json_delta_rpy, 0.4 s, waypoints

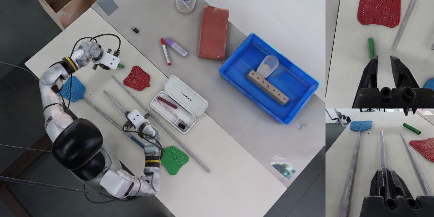R 224 54 21, 5 89 -45, 100 -6 -2, 7. L 324 240 65, 18 -28 -94, -96 -27 -10, 21. Camera 65 -269 1431, 19 16 -97, 65 -76 1

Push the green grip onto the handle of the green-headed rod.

{"right": {"position": {"x": -0.2, "y": 0.0, "z": 0.0}, "grip": 0.00}, "left": {"position": {"x": 11.0, "y": 19.2, "z": -0.6}, "rotation": {"roll": 2.8, "pitch": -0.5, "yaw": 2.3}, "grip": 0.27}}
